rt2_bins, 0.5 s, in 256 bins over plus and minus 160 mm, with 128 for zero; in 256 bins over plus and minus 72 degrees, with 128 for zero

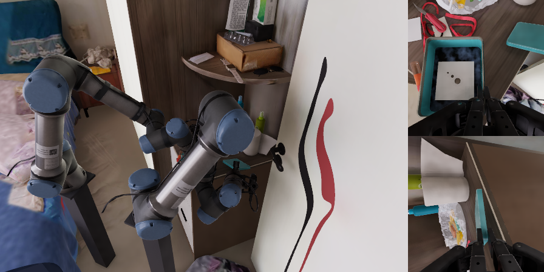R 330 -487 63, 87 17 -45, -45 -9 -89, 9. L 287 -314 105, 46 -7 -89, -17 -99 0, 3. Camera -525 -695 957, 72 31 -62, 40 -92 0

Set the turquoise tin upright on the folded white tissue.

0 116 151 227 131 118 134 255 128 159 178 128 128 76 254
